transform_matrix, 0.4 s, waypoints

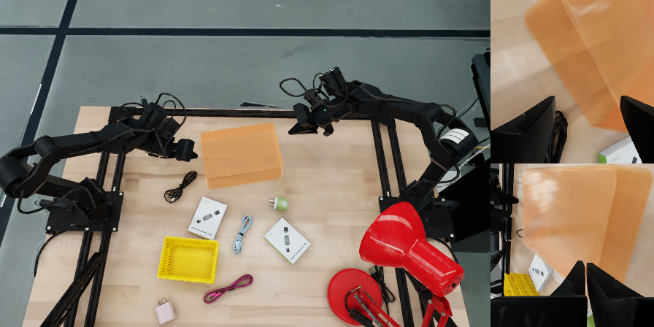R 231 -123 131, -14 75 -65, 25 -61 -75, 0. L 169 198 84, 12 -65 -75, -36 -73 58, 49. Camera -306 21 1031, 43 0 -90, 2 -100 1
right matrix: 0.960 0.245 -0.138 0.231 0.263 -0.608 0.749 -0.123 0.100 -0.755 -0.648 0.131; gripper: 0.000
left matrix: 0.926 -0.359 0.117 0.169 -0.202 -0.733 -0.649 0.198 0.319 0.577 -0.752 0.084; gripper: 0.049

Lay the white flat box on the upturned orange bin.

right matrix: 0.508 0.851 -0.131 0.230 0.611 -0.249 0.752 -0.122 0.607 -0.462 -0.647 0.132
left matrix: 0.406 -0.904 0.135 0.169 -0.658 -0.392 -0.643 0.198 0.634 0.172 -0.754 0.085; gripper: 0.050
